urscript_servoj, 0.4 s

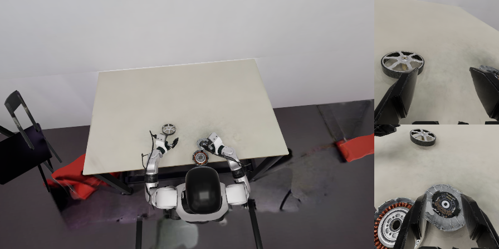R joints -15 -23 6 -20 12 50 37, 324 -63 69, 61 66 -44, 72 -69 -3, 49. L joints -13 25 8 -12 -32 45 -26, 360 129 88, 79 -53 -30, -47 -85 26, 67. Camera -123 45 1114, 48 0 -88, -5 -100 -2
servoj([-0.2660, -0.4045, 0.1074, -0.3503, 0.2072, 0.8660, 0.6487]) # right
rq_move(105) # right
servoj([-0.2288, 0.4358, 0.1342, -0.2039, -0.5519, 0.7777, -0.4493]) # left
rq_move(48) # left

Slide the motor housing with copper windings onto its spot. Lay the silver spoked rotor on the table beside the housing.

servoj([-0.2426, -0.2523, 0.2850, -0.8134, 0.1566, 1.4815, 0.3711]) # right
rq_move(169) # right
servoj([-0.4086, 0.4462, 0.1277, -0.2178, -0.5777, 1.1197, -0.2449]) # left
rq_move(83) # left
